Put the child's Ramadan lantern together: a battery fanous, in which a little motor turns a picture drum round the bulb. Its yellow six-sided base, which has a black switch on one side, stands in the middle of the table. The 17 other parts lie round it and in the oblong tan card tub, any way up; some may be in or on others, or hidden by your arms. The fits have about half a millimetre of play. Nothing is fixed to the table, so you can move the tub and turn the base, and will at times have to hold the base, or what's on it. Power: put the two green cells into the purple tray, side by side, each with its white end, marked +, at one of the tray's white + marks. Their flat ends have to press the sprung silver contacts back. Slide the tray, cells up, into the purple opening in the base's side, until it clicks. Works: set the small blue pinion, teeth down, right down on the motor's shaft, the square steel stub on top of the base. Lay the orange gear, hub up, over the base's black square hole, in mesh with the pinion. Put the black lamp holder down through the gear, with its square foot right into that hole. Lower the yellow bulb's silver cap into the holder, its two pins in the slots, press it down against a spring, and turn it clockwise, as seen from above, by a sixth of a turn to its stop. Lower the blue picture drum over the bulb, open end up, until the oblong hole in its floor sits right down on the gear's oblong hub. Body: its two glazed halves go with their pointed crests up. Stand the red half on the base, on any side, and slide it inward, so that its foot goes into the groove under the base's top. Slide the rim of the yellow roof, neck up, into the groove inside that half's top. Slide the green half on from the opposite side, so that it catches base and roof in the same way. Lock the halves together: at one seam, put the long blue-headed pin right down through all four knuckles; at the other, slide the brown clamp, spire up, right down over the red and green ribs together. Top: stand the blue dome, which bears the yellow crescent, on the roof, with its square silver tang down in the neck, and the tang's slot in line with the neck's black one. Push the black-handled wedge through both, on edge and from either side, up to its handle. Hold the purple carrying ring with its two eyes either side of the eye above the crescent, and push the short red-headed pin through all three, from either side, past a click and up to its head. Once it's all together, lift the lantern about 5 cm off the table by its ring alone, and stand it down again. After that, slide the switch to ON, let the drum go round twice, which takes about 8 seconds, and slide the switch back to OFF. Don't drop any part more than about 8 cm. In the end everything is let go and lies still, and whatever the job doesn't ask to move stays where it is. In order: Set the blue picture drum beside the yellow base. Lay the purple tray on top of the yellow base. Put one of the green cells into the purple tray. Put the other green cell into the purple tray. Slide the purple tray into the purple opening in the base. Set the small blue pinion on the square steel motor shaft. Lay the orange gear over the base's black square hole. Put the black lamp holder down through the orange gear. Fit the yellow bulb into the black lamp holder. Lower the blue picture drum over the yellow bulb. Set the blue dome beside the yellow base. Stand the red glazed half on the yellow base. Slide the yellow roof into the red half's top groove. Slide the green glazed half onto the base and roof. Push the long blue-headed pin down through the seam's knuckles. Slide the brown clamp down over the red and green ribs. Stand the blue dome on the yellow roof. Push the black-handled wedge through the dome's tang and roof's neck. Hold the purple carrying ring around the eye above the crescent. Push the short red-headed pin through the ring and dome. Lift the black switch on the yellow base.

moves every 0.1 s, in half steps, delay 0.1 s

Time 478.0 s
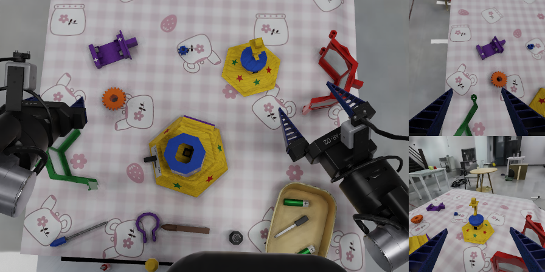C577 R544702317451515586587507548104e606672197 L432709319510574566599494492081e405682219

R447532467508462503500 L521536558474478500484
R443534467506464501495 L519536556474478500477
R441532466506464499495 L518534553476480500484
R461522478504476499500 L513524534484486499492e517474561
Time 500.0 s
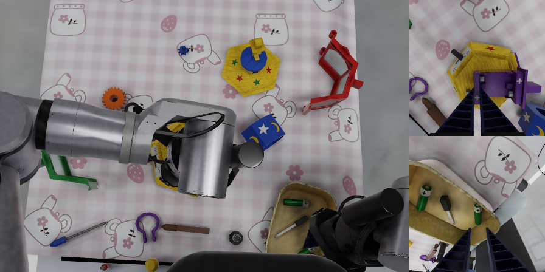C577 R549730245478597488549500413026e620625239 L488725291480597516562500578010e438639282

L498506502
L500506502
L498504502
hold
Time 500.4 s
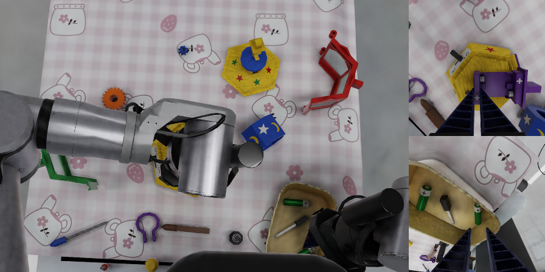C577 R549730245478597488549500413026e620625239 L488726292480597517562499579010e438639282

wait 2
L498502500500498500514
L498502500500498500511
L500502500500500500508
hold
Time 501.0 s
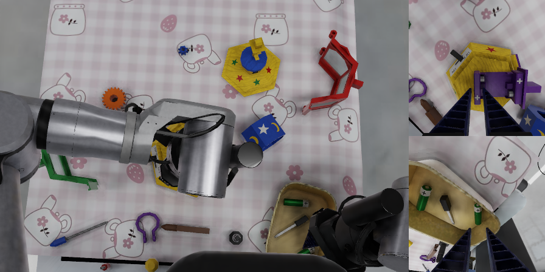C577 R549730245478597488549500413026e620625239 L488726292480597516561499579020e438639282

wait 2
L500490498
L503480496
L509464495
L511454494
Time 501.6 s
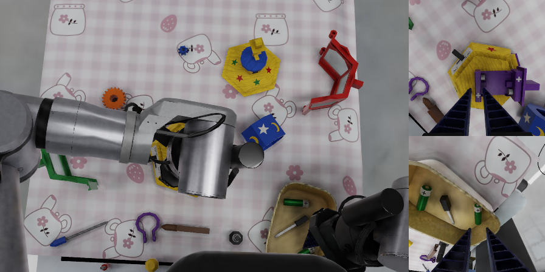C577 R549730245478597488549500413026e620625239 L488724291480597516562500579020e438638282

L509470497
L504490501
hold
hold
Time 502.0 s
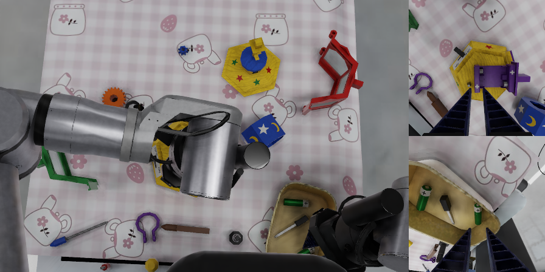C577 R549730245478597488549500413026e620625239 L489719291480597516562499579020e439635283

R498508500
R496516497500502498500
R495526495
R495528495
R496524497500500498500
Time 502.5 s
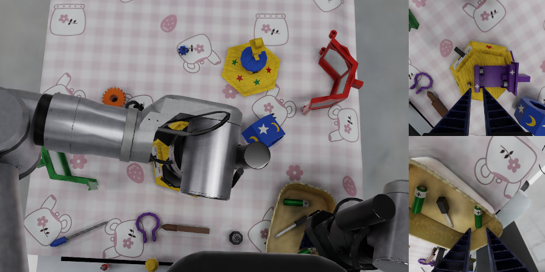C577 R547733245478597488548500412026e619628240 L489719290480597516561499579020e439635283

R498516500
R498514498
R500514498
R500514498
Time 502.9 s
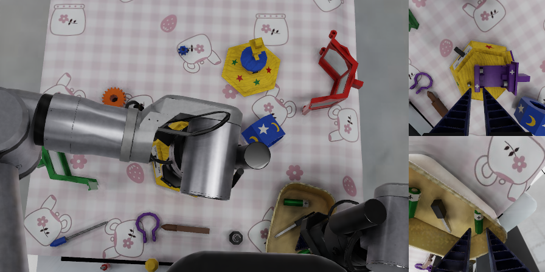C577 R546736244479597488548500412026e618631242 L489719290480597516562499579020e439635283

R500514500
R500512500
R500510498
R500506500
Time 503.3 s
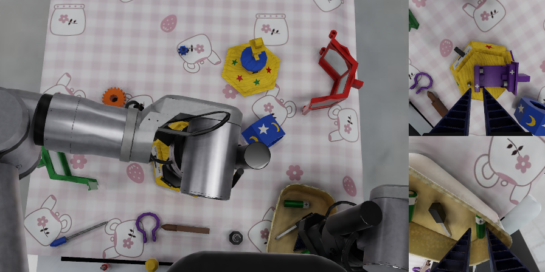C577 R546739244479597488548500412026e618633242 L489719290480597516562499579020e439635283

hold
R502502500500500500474
R502500500500500500474
R504500501500500498486
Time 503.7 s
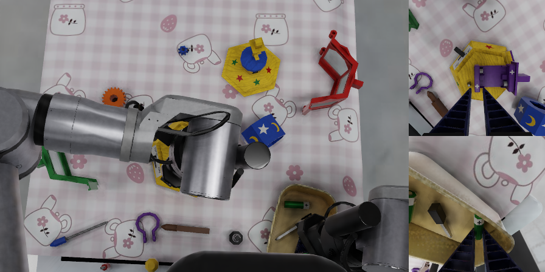C577 R546740244478597488548500412014e617634242 L489719290480597516561499579020e439635283

R504500503502500498486
R502500502502500500486
hold
hold
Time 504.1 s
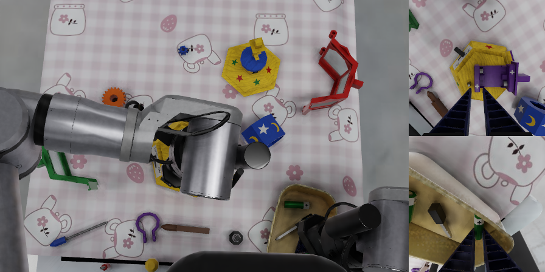C577 R546740244479597489548501412014e618634242 L489719290480597516561499579020e439635283

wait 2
R502492502 L498498510504504501500
R502484500 L499494520508508499500
R500468502 L496490540516518499500
R500456502 L495486556520524499500
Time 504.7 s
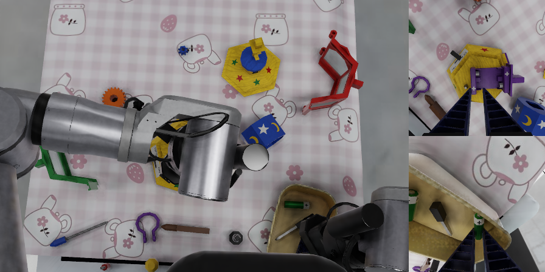C577 R546737243479597489548500412014e618632241 L489718294481596522565495576020e438634283

R502448511498498498490 L494488550522528500500
R506446515495496495490 L493492541526530500500
R515450535489492490490 L489502517524530504506
R523454546482488483490 L490508500523530506506
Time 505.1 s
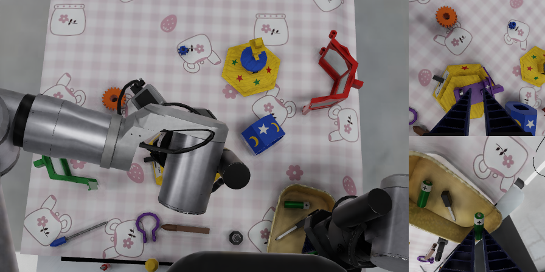C577 R548727244482597483550494413014e618627243 L488715304488590542579483559022e433632282

R514462563481486481490 L489510492524530504509
R504470565477486480490 L487510490522530503506
R480482564477484480490 L486510488521530505509
R460492562479484482490 L487510490521528505506
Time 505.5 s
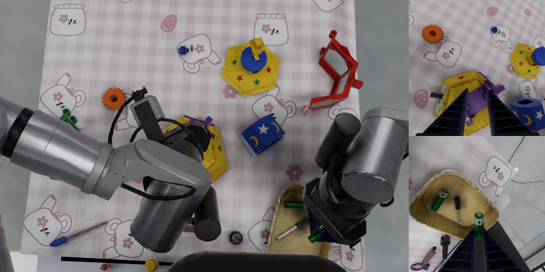C577 R550720255499594465557472423014e608628256 L487716305497580560590475536033e430633282

R469496542487490490490 L489510490512518504500
R469498542493492493490 L489508492510514504507
R460500544491486492490 L492502497514518502507
R449500551493486493490 L491506492514520502500e470530487
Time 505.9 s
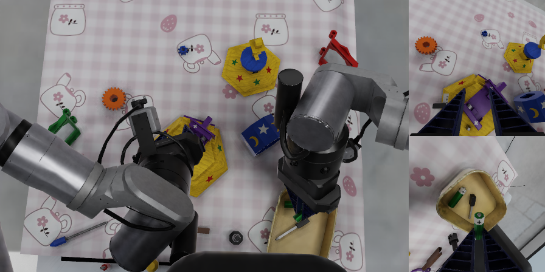C577 R543719264510589456561460432014e592633269 L485716304506572569594474520041e428635281

R451498553503488494490 L491504492516520503507e462538482
R449498555510488500490 L489508490514518502507
R451498553510486502490 L491506492514520504500
R451498553518486503490 L493502495517522505508e455532475
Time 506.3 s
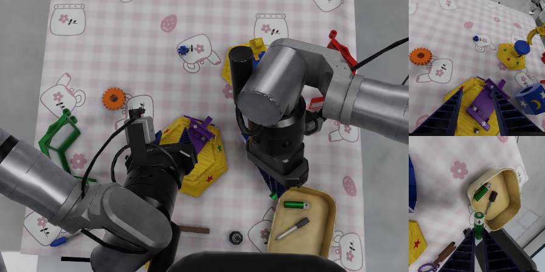C577 R532719274516590459567459438014e577635276 L484716304516563576596473502050e422640278

R451500555525488506490e464474512 L493500495520524503507e443538465
R461498538519492505490e476474508 L491506492512516502500
R462498534522492503490 L493502495514518504507
R451500541527490506490 L498494498520524503507e451516466
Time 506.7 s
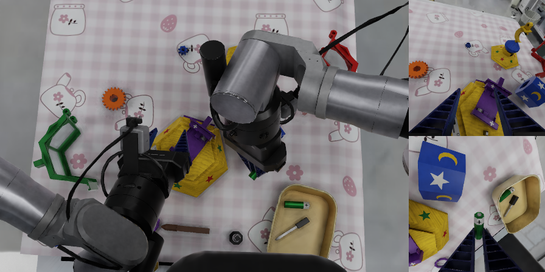C577 R523719284516595474573471438014e569632278 L484714304527552581596476484058e414644273

R461498526519492505490 L492502497514516504500e451524462
R458498522514494504490 L491508494510512504506
R443500527517494505490 L499500494515518505506
R436500530517494505490 L493506491515518506500e463514464
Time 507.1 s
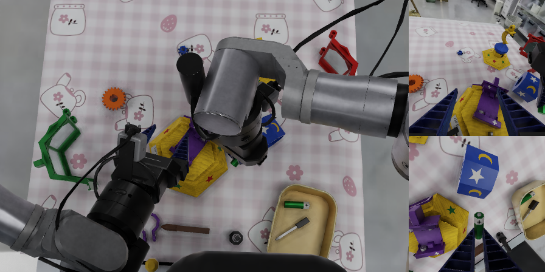C577 R514719290513599489577483438014e564631279 L484713303537543582593480468067e406647267

R439498529515496505490 L496516477513518506500e457528453
R436498530515498505490 L493524467513518506500
R437498528515496505490e454512499 L494526463513518506500
R458498520510496502490e470512497 L492522474507510505500e476522462
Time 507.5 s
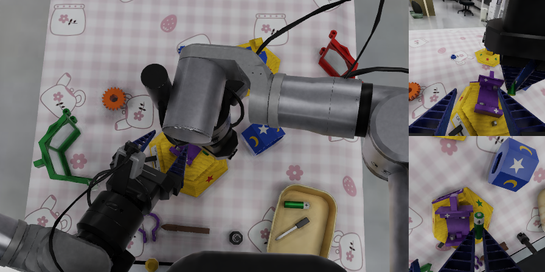C577 R500720296510599501579493439014e555631280 L484715299548534581588488453068e400651260

R470502509506498501490 L493524470505510505500e473526453
R474506512508500501490 L495522467510512504500
R472506510506498503490 L493526467507510505500
R480504511504498501490 L497524471505508505500e484520463
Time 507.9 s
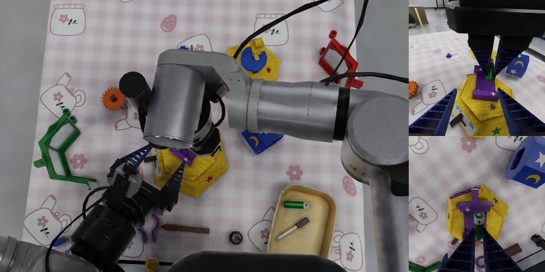C577 R493720299508599507580497440014e550632279 L483718293553530579584494446068e396655253

R484502510 L498518475505508505500e481520456
R489502506504500501490 L494514485504504503500
R493504505 L498510489504504503500
R496504501 L500510488
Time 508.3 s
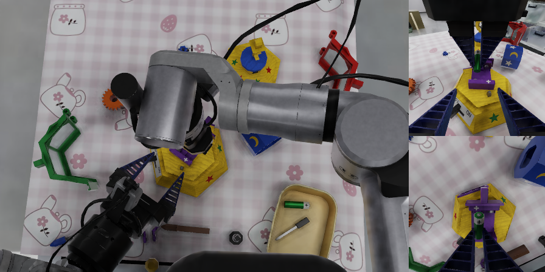C577 R491721300508599509580499440014e547633279 L483721289556529578581498442068e393658247

R496504501 L500510486502504502500e486512463
R498504502 L500510488e481512454
R498504502 L493510493502502502500
R498506500 L498508489
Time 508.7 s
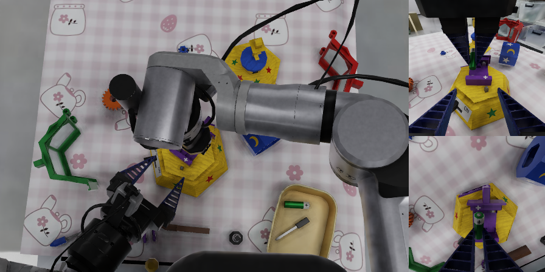C577 R490721300508599509580499440014e546633279 L483722287558528577580499440068e392659243

R498504500 L497508491502504502500
L499506494e493504481
L499504496e493504481
L498502498
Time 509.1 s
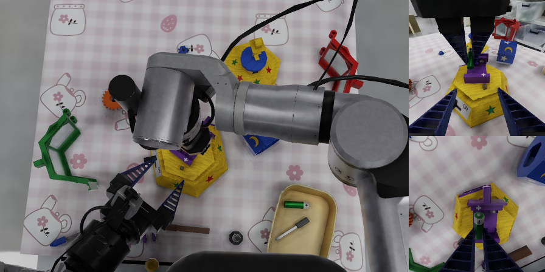C577 R490722300508599509580499441014e546634279 L483723286559528575579500438068e391660240

hold
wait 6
L505504507
L510506514
L515506521
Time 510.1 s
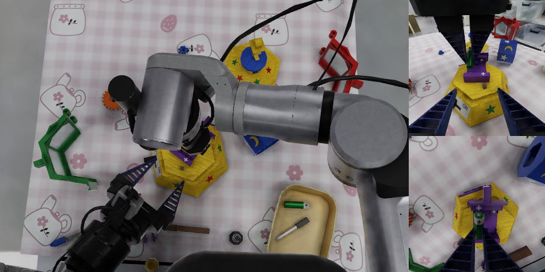C577 R490722300508599509580499441014e546634279 L483724286559528575579500438068e391660240

L517506523
L515506521e508514499
L508504513e503510494
L505504509
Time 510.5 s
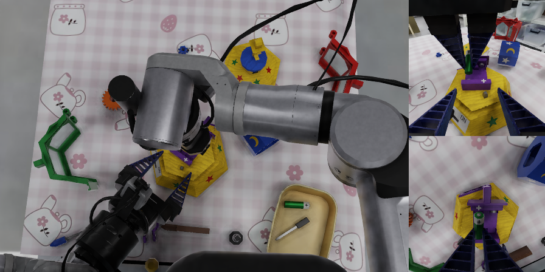C577 R490722300508599509580499441014e546634279 L486725290560528575578501438068e393663241

L506504511
L506504511
L506502511
L507502509
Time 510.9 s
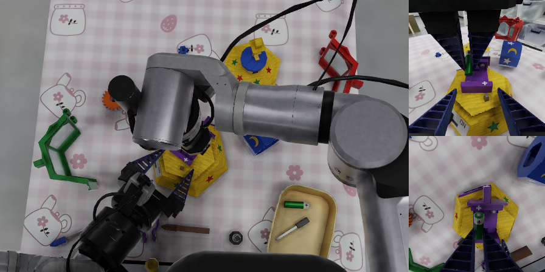C577 R490722300508599509580499441014e546634279 L488726292559528576579500438068e394664241

L505502509
L505504509
L505502507
L503500505
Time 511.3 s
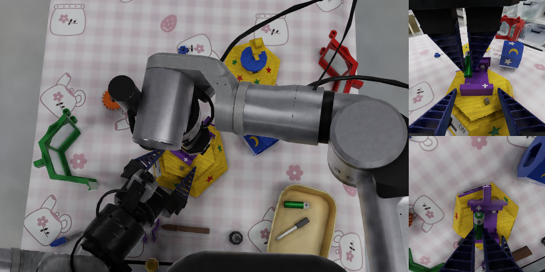C577 R490722300508599509580499441014e546634279 L489726293559528576579500438068e395664242

hold
L500500502500500500460
L500500502500500500460
L500500502500500500460
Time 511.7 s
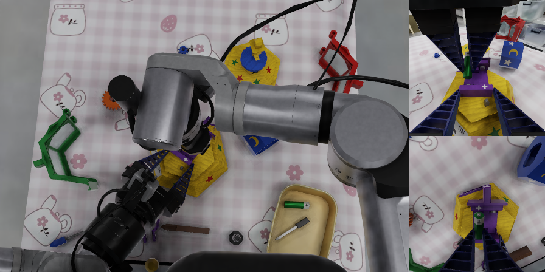C577 R490722300508599509580499441014e546634279 L489726293559528575579500438054e395664242

L500500502500498500460
L500500502500498500460
L500500502500500500460
hold
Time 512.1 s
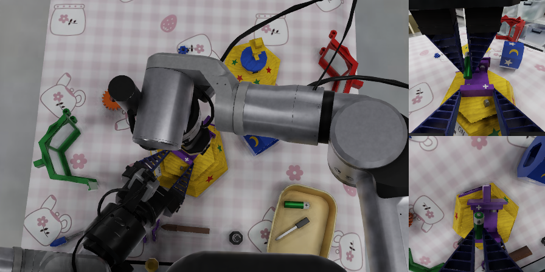C577 R490722300508599509580499441014e546634279 L489726293559528576579501438052e395665242

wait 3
R502508500502498498490
R502514500504498499490
R499518494
R497516491500496500490
R497512491
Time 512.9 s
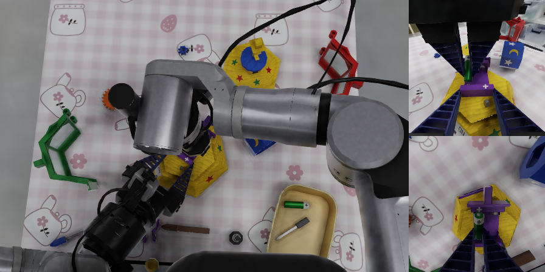C577 R490725301508599512581500441014e546635279 L489726293559528576579501438052e395665242

R497508491491498507490
R495506491482500513490
R497504495477502517490
R495506495475502518490
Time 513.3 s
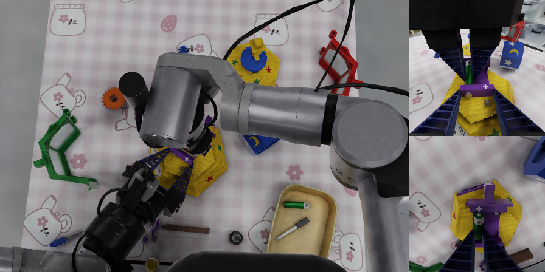C577 R489726299502600504582500443014e548637278 L489726293559528576579501438052e395665242

R497506495473502520490
R498506498473502520490
R500504498477504517490
R498504498482504513490
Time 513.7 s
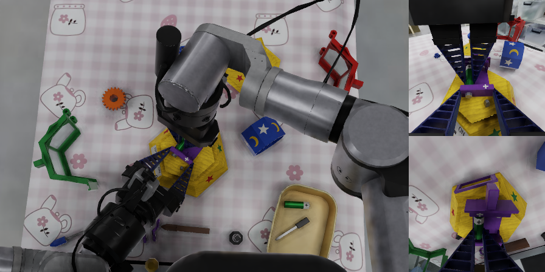C577 R489727299489598485582501443014e550642278 L489726293559528576579501438052e395665242

R500502500491502507490
R500502500
hold
hold
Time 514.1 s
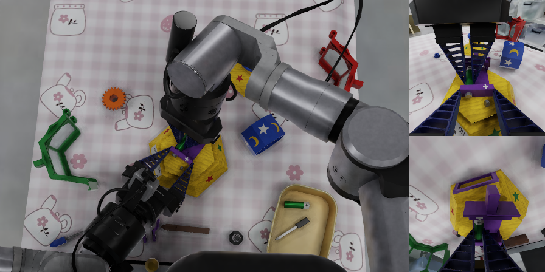C577 R488727299484597480582501442014e550643277 L489726293559528576579501438052e395665242

R500502498500500502514
hold
hold
R502502498498500498492
R502502498498500498490
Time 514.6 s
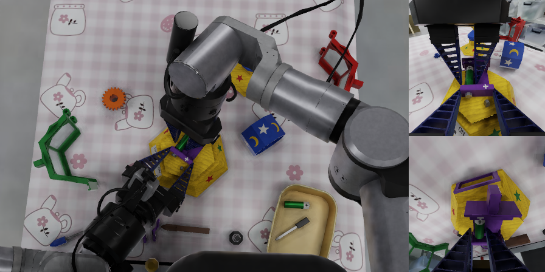C577 R488728299484597480582502442024e550644277 L489726293559528576579501438052e395665242

R500500500500500500494
hold
hold
hold
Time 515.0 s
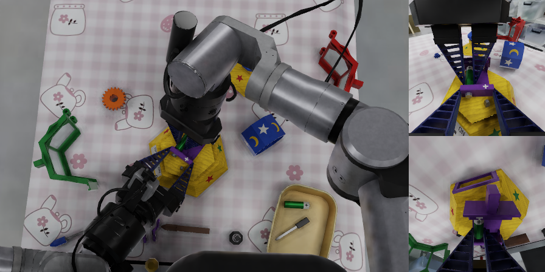C577 R488728299484597479582501442017e550643277 L489726293559528576579501438052e395665242

hold
R502496502
R502490502
R505472507
R505456509
R503454509
R503460507
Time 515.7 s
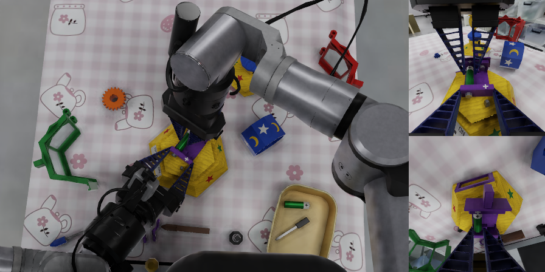C577 R490722300485597480582501442017e551641278 L489726293559528576579501438052e395665242

R501476504
R498490502
R496496497
R496496497
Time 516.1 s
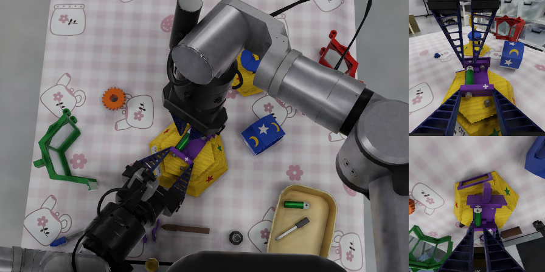C577 R490719301484597480582501442017e552639279 L489726293559528576579501438052e395665242

hold
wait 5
R507500497500494500500
R513500492502488500500
R529500486504478501500
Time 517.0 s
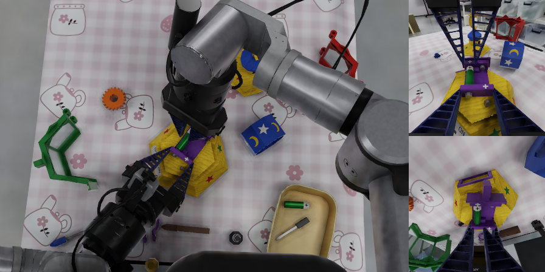C577 R490718300485597479583501444017e552639279 L489726293559528576579501438052e395665242

R542502480504468503500
R549504475504466501500
R549504475506464501500
R542504476506462501500
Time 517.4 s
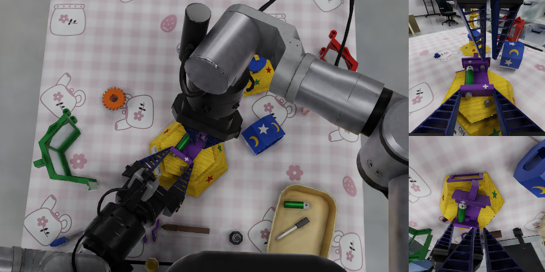C577 R498718296488597479594505465017e560638279 L489726293559528576579501438052e395665242

R538504480506462501500
R535504481506462503500
R535504483506462501500
R535504483506462501500
